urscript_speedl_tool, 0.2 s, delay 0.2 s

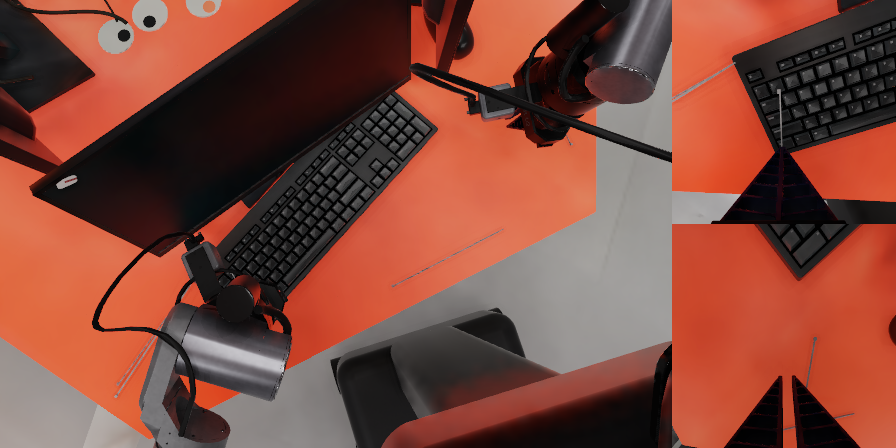R 270 809 246, -21 98 -4, -18 0 98, 12. L -133 799 -39, -9 98 15, 86 1 50, 1. Camera 866, 0 99 10, 100 0 0

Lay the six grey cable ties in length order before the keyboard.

speedl(in_tool([-0.022, 0.032, -0.005, -0.04, 0.03, 0.18]), a=5) # right
rq_move(217) # right
speedl(in_tool([-0.030, 0.119, -0.007, 0.13, 0.00, -0.69]), a=5) # left
rq_move(255) # left
